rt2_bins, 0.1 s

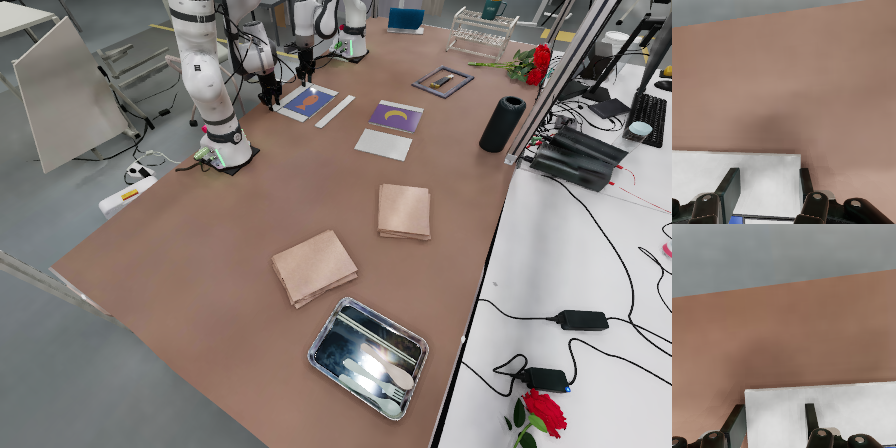R -77 -157 15, 0 9 -100, 6 99 9, 47. L -61 101 14, -1 -9 -100, 6 99 -9, 47. Camera 819 -1102 767, -30 51 -80, 87 50 -1

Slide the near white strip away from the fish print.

0 128 128 129 128 128 128 136 128 129 128 128 128 128 135
